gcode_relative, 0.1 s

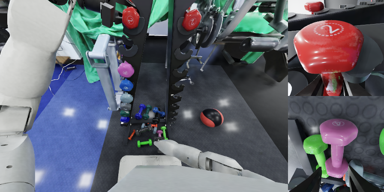R 328 -116 112, 25 -23 -94, 6 97 -22, 43. L 578 94 1068, 26 -91 -31, 2 33 -94, 29. Base. Camera 159 58 1161, 57 -1 -82, 0 -100 0

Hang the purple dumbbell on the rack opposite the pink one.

T1 G91 G1 X0.0 Y0.0 Z0.0 A0.0 B0.0 C0.0 S44.1
T2 G91 G1 X0.1 Y-0.6 Z-3.4 A0.0 B0.0 C0.0 S0.0
